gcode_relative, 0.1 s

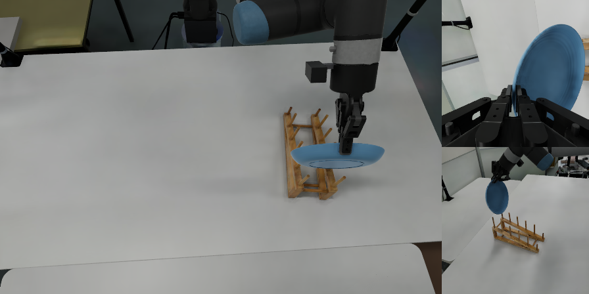R 841 334 373, 67 7 -74, -74 17 -65, 5. Camera 1078 87 864, -42 0 -91, 0 100 1

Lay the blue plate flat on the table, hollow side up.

G91 G1 X-1.3 Y-4.6 Z-1.2 A0.4 B0.7 C-0.3 S0.0
